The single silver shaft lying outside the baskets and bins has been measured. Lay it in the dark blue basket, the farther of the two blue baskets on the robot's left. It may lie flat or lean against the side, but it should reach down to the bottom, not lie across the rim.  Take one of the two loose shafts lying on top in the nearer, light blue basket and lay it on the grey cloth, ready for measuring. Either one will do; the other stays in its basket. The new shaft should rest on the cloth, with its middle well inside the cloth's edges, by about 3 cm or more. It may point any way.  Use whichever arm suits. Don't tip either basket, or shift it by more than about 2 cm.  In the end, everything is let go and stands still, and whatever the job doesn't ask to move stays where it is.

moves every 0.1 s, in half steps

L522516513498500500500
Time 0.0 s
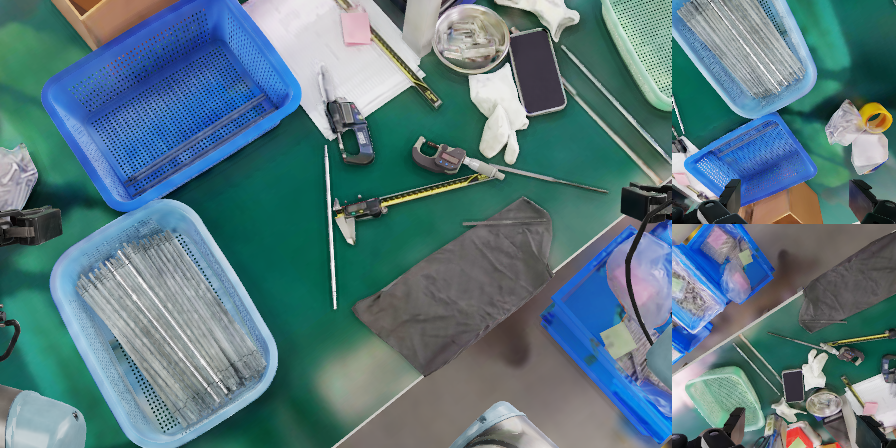C572 R591709330500587550400501499088 L408712325500588547400502496088

L546532525496500499500
L581558545490500500500
L611580559484500501500
L633596571480500500500
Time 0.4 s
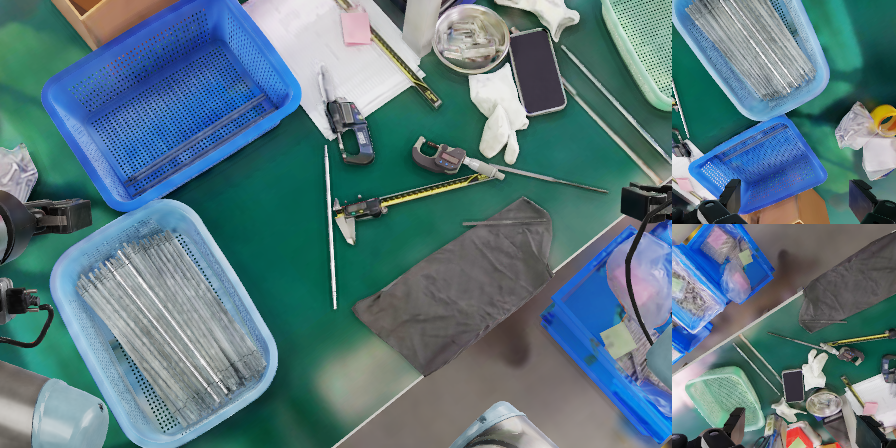C572 R591709330500587550400501499088 L414716328500589545400502496088

L648608578475500501500
L657614582473500501500
L661616583471498500500
L665618584471498500500
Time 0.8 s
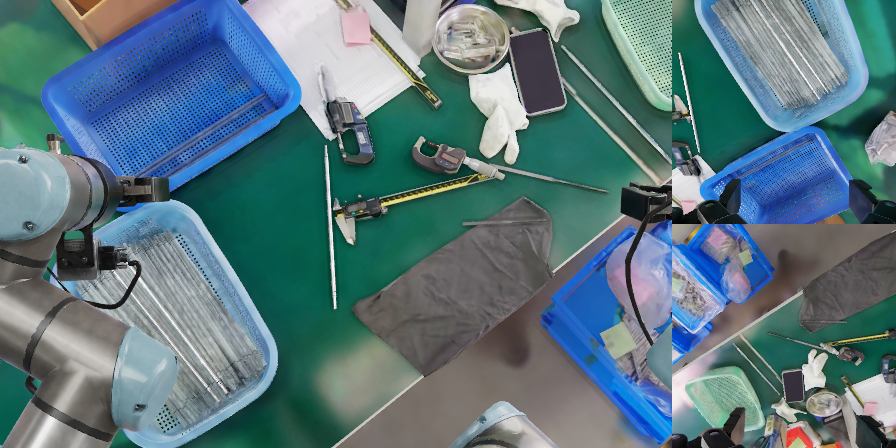C572 R591709330500587550400501499088 L434731339500594534400501496088

L667616584472498498500
L666616586472500498500
L666618586472500498500
L666618586471500500500
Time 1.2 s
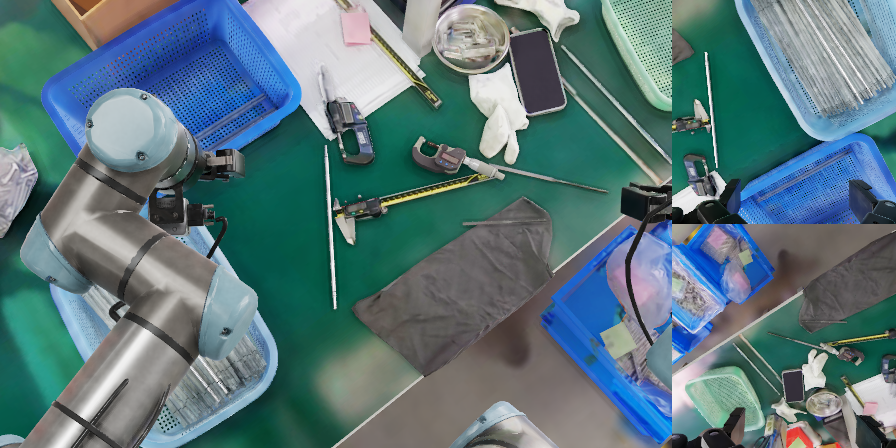C572 R591709330500587550400501499088 L454745350500597522400501495088

L666618586471500500500
L666618586471500500500
L666618586471500500500
L659614583474500499500
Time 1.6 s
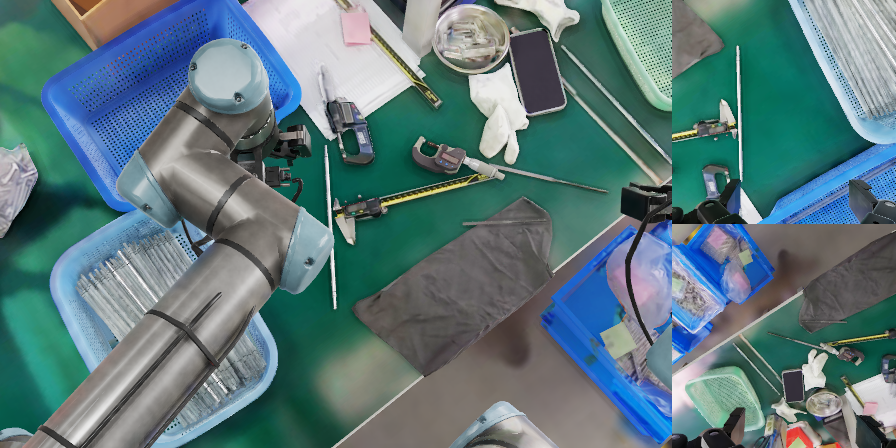C572 R591709330500587550400501499088 L473758360500599511400500495088

L651610579476498499500
L630596567480498500500
L611582557484498499500
L576558540490500500500
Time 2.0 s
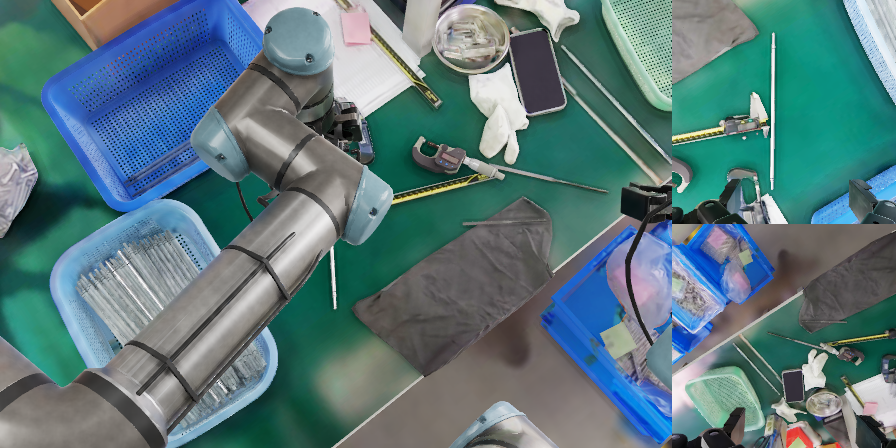C572 R591709330500587550400501499088 L489770369500600502400500494088

L548536524494500501500
L528520514
L515510505
L508506502
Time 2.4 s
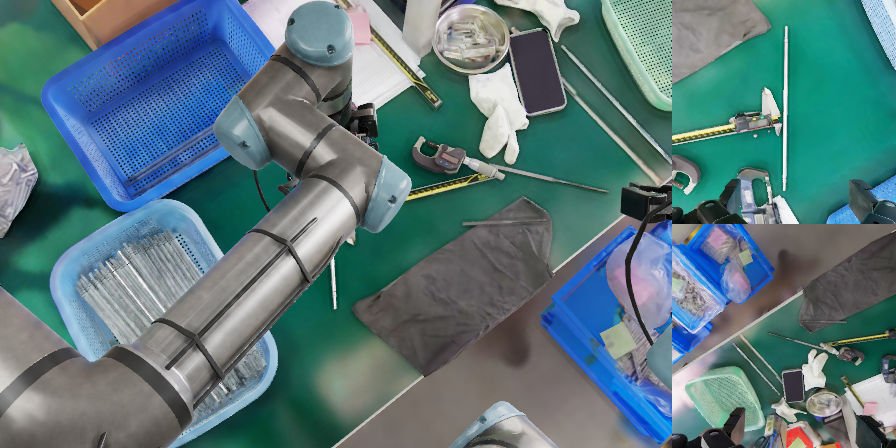C572 R591709330500587550400501499088 L494773371500600500400500494088

L504502501
hold
hold
hold
L503518474500500500460
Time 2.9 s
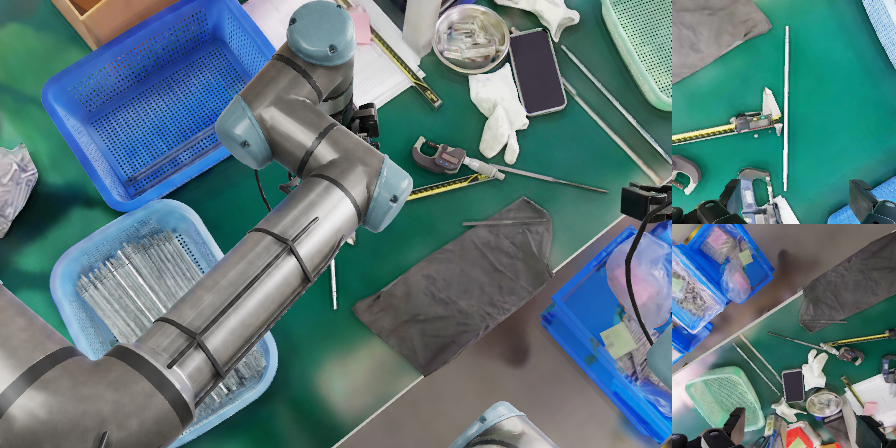C572 R591709330500587550400501499088 L494773371500600500400500494088

L505536446500500500460
L509564404500500500460
L511582372
L510610355500502498460
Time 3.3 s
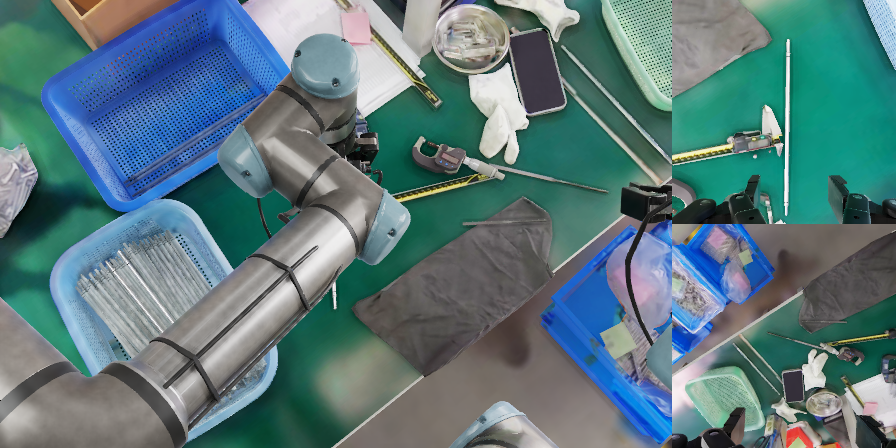C572 R591709330500587550400501499088 L495780361499600500400499494053

L510630347500502498461
L508644369500502498473
L505652391500502500473
L503638425500502500483
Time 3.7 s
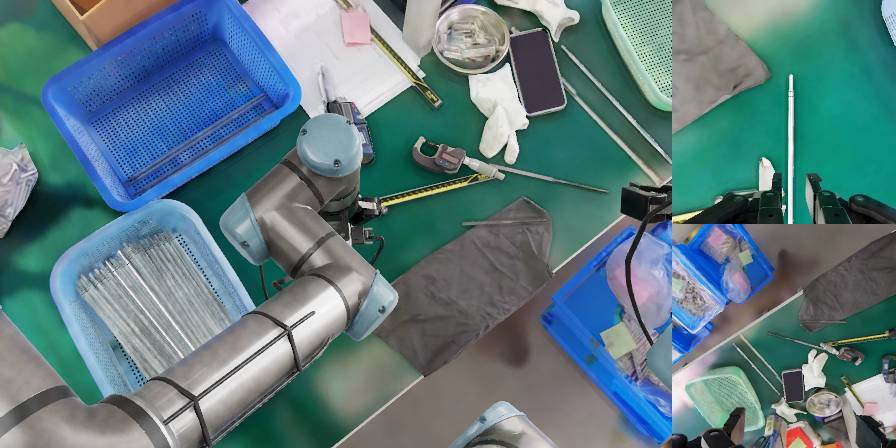C572 R591709330500587550400501499088 L496797346500600500400500495021

L502620451
L499586473
L499554485
L499530494
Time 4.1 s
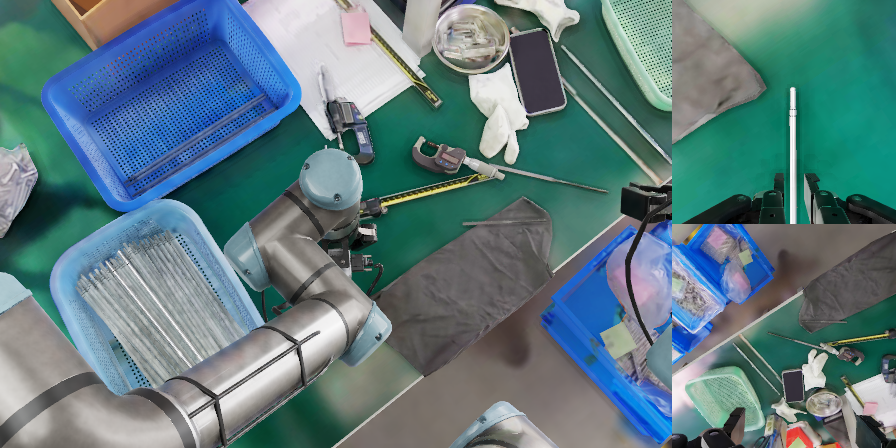C572 R591709330500587550400501499088 L496808341500600500400500496020

L499514496
L500508498
L500504498
hold
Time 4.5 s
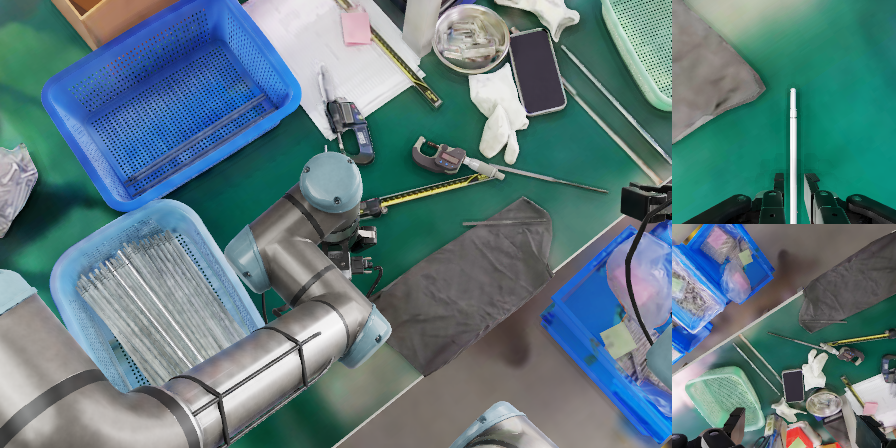C572 R591709330500587550400501499088 L497809341500600500400500496020

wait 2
L498510500
L498518500
L500524500
L500526500
L500522502
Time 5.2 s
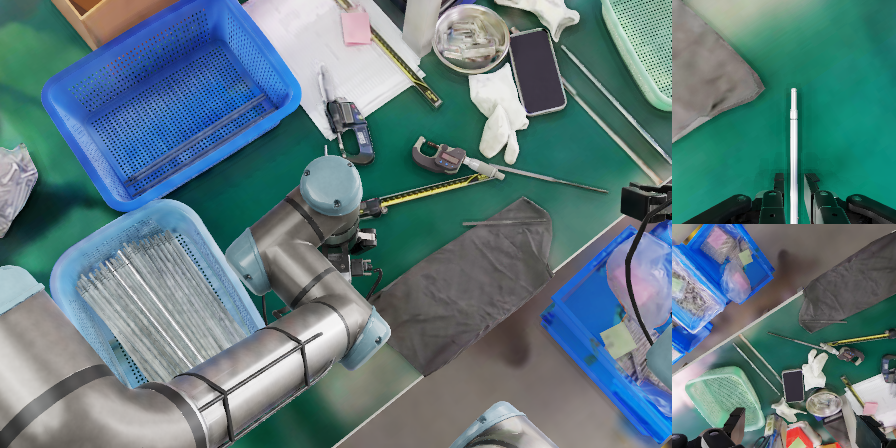C572 R591709330500587550400501499088 L497812341500600500400500496020

L500518500
L500512500
L500508500
L500504500500500500480
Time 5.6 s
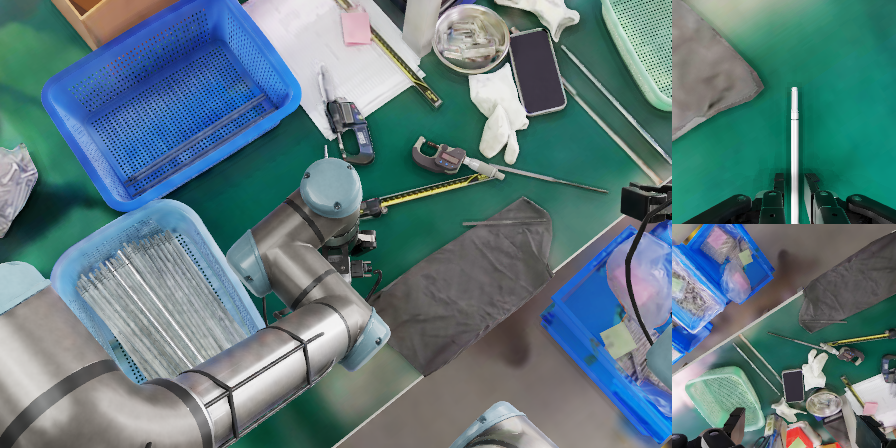C572 R591709330500587550400501499088 L497814341500600500400500496020

L500502500500500500480
L500500502500500500480
hold
L500498500500500500493
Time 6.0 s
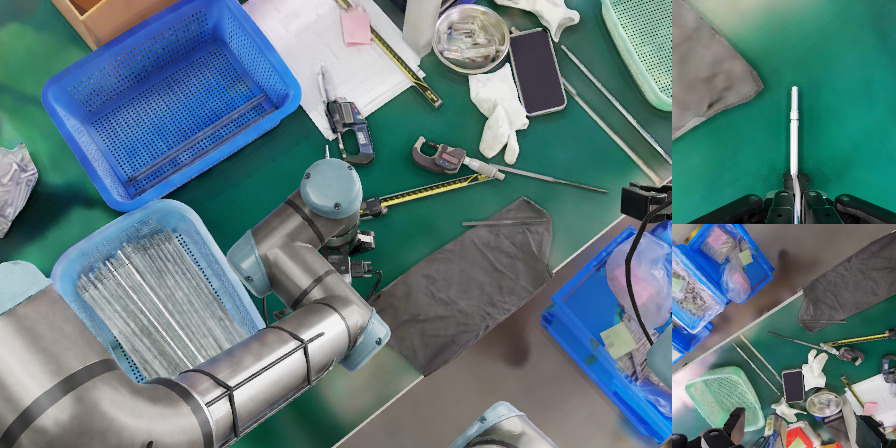C572 R591709330500587550400501499088 L497814341500600500400500496006

L500498500500500500494
L500498500500500500494
L500498500500500500494
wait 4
L500486500
L500472500
L500446500
L500420502
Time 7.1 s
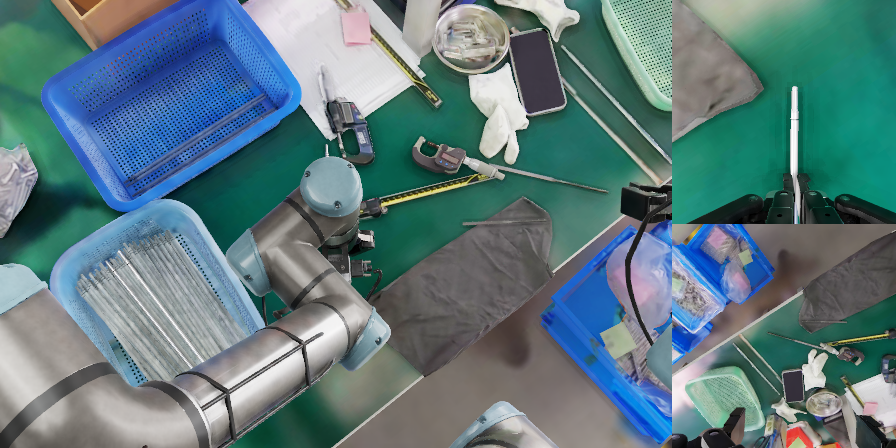C572 R591709330500587550400501499088 L496813341499600500400499496006

L500408502
L500402502
L500424502
L500446502
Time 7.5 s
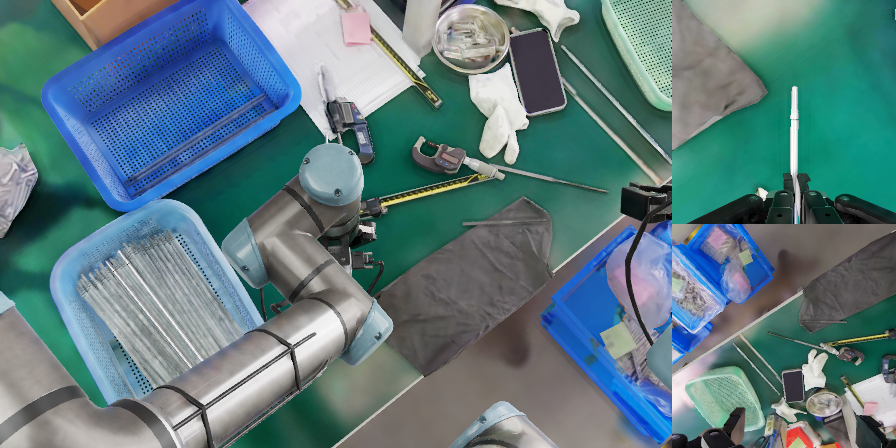C572 R591709330500587550400501499088 L496802341500600500400500496006

L500468502
L500482502
L500490502
L500496500
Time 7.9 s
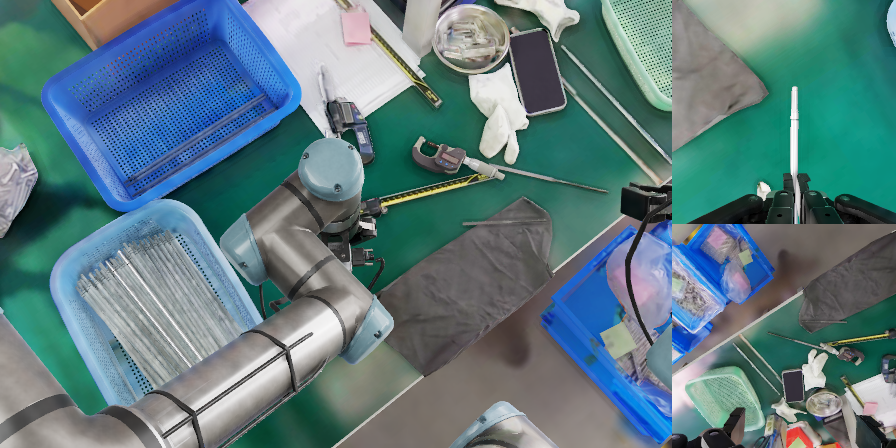C572 R591709330500587550400501499088 L496799341500600500400500496006

hold
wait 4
L500472500
L500444500
L488400510
